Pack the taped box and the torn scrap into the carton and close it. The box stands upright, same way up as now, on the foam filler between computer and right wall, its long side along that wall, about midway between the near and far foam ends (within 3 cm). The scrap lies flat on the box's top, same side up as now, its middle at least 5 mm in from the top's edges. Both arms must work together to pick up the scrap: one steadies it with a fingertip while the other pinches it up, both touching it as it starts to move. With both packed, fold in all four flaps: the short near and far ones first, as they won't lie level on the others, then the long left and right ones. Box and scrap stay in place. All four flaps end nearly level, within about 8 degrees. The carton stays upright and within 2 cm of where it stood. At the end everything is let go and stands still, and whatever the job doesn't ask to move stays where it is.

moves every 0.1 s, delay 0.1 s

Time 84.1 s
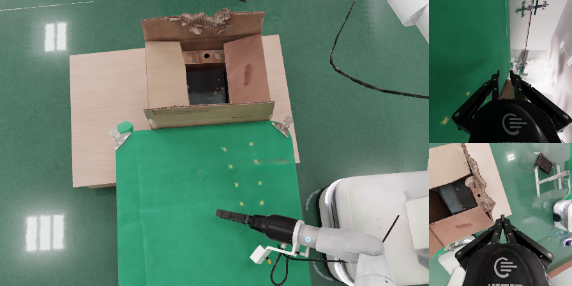C576 R519771436483595525525479594000e583668390 L501807270412541525461409513029e588735203

R499530509
R500528504500499501500
R500528502
R500533501
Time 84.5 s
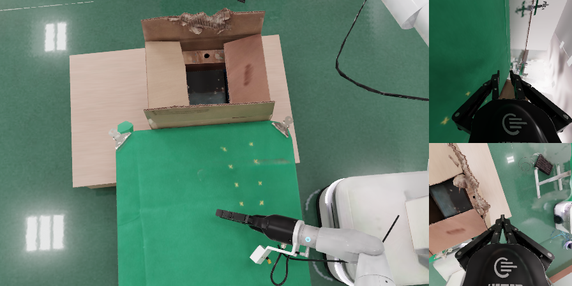C576 R519781440481595526525479594000e583673390 L501807270412541525461409513029e588735203

R501533500
R501518487499501498500
R501505474499501496500
R499499466499500495500
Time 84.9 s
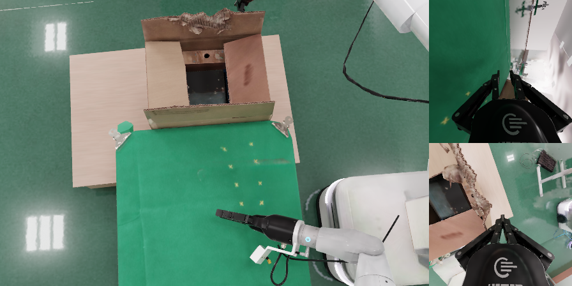C576 R520791437483595525527480594000e582677390 L501807270412541525461409513029e588735203

R500497466499500495500
R500498464499499497500
R500498463
R500498475
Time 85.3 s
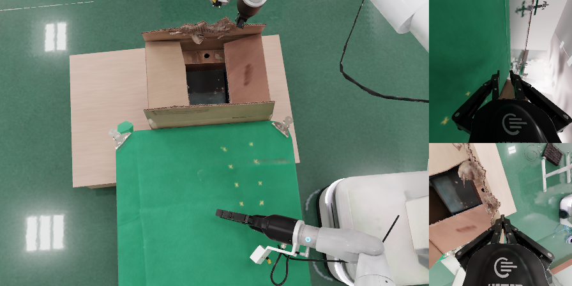C576 R520791422489596524527480594000e580675388 L501807270412541525461409513029e588735203

R501503477
R503508472
R502507474
R502512478
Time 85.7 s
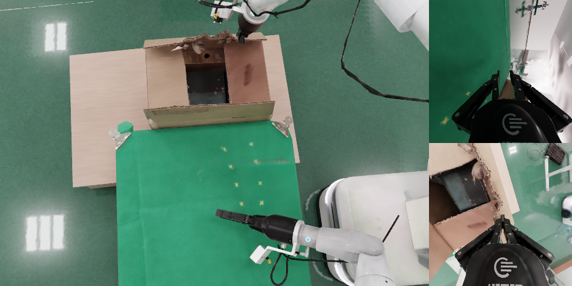C576 R521792411489597524527480594000e580674389 L501807270412541525461409513029e588735203

R502519476
R502520476
R501524482
R500530485
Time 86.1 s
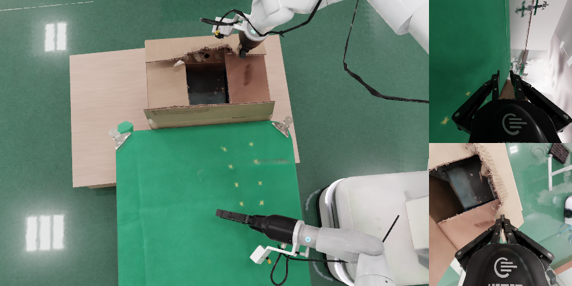C576 R522799403489596524527480594000e578676387 L501807270412541525461409513029e588735203

R501525488e494517495
R501516494e497513497
R500513500
R500496500
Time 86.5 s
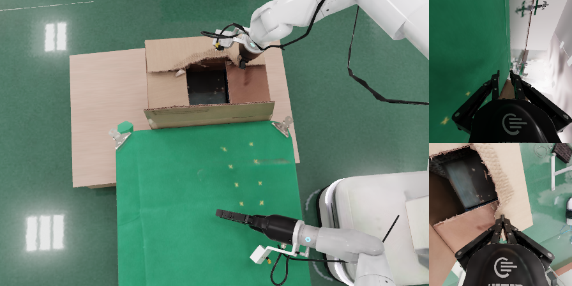C576 R522808399489597524526480595000e577681386 L501807270412541525461409513029e588735203

R499478498
R491467482498501501500
R484466465496501501500
R480466453496499501500
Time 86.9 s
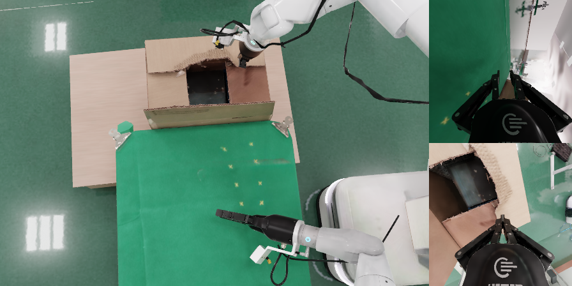C576 R521800395490597523527481594000e576678386 L501807270412541525461409513029e588735203

R480465452496499501500
R481465453496499501500
R481465453496500502500
R481465452495499502500
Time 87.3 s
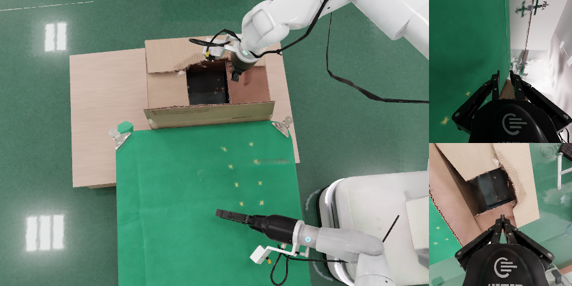C576 R514786377488598517527486595000e569672381 L501807270412541525461409513029e588735203

R481465453495499501500
R485473459497500500500
R489481462498500500500
R493485465498500500500
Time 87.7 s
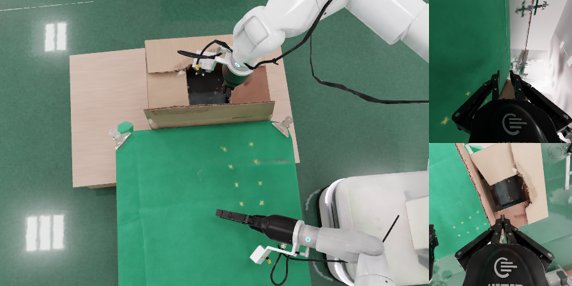C576 R508775359488599512527492596000e562666373 L501807270412541525461409513029e588735203

R496492465
R499499463499499499500
R502502461499498498500e485488475
R501501476e491487483
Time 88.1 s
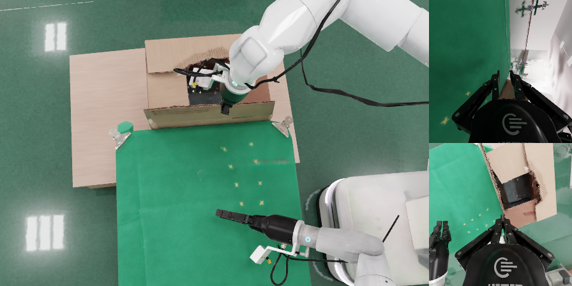C576 R507773345489599510527493596000e557664366 L501807270412541525461409513029e588735203

R498512486
R499526487500501499500
R503525488
R501526494
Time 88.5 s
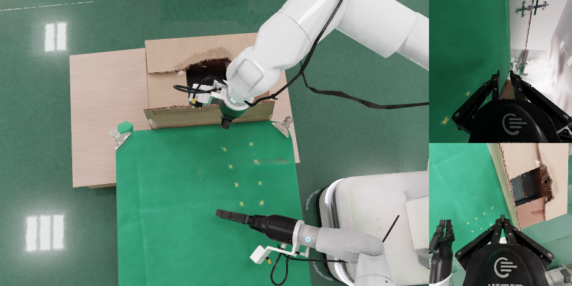C576 R508779338490599509526494596000e554664361 L501807270412541525461409513029e588735203

R499532499
R501535500
R500519512500500501500
R498505524
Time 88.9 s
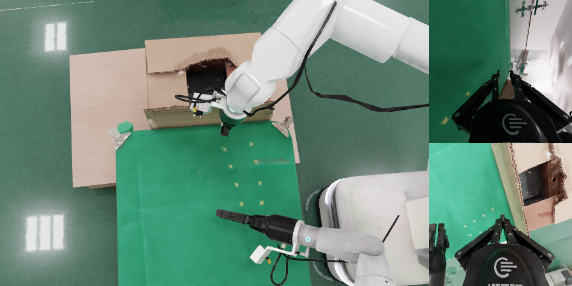C576 R508790337490599509526494596000e553670361 L501807270412541525461409513029e588735203

R497499536501501502500
R495498538501501503500
R497498523
R497499524
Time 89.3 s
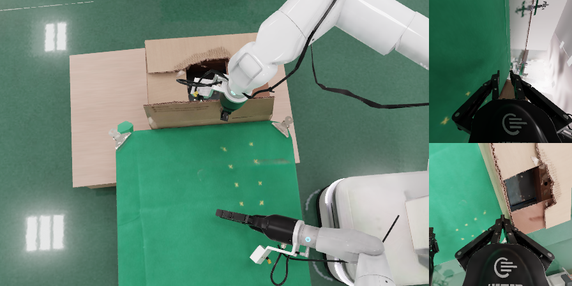C576 R507791350488599510526493596000e557671368 L501807270412541525461409513029e588735203

R496500529500500502500
R497499528500502502500
R498506527501501502500
R497512529501500503500
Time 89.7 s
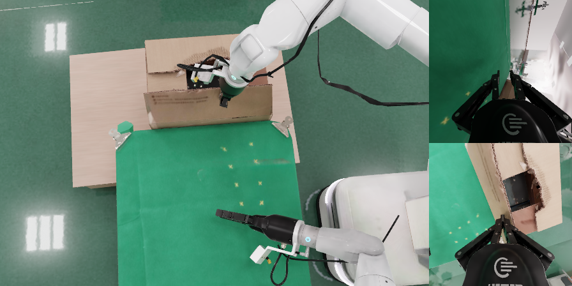C576 R506791359486598510526494596000e562672373 L501807270412541525461409513029e588735203

R499512528
R500517525
R498523523500501502500
R501520519
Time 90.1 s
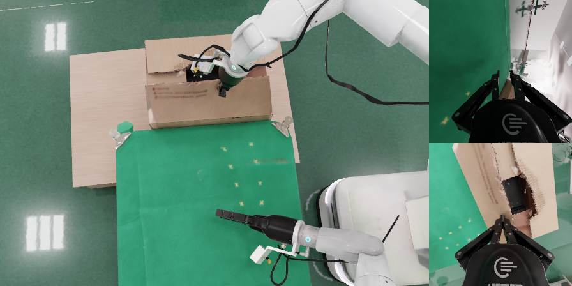C576 R505797369483598511526494596000e565675377 L501807270412541525461409513029e588735203

R501524515
R498531511
R501526507
R502517501
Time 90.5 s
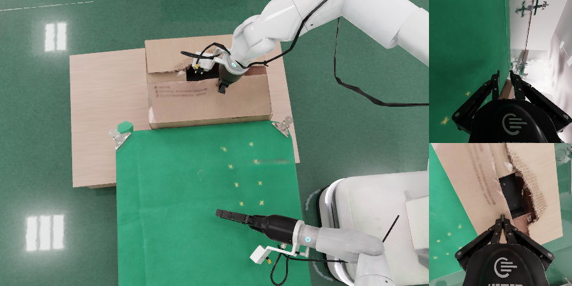C576 R505807375482598512527494596000e566681377 L501807270412541525461409513029e588735203

R499512499
R499495499
R500478499
R500458498500500501540
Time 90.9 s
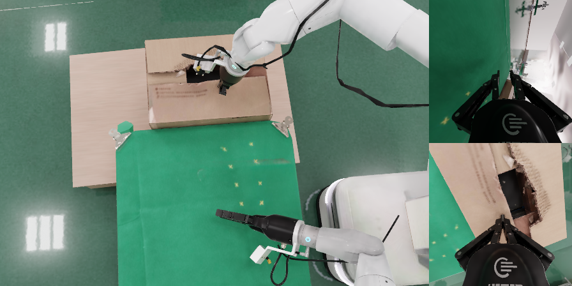C576 R506809375483598511526493596000e566682377 L501807270412541525461409513029e588735203

R501447497500500501540
R498465499500500501531e507488507
R498488500500500501512e503500503
R502501501
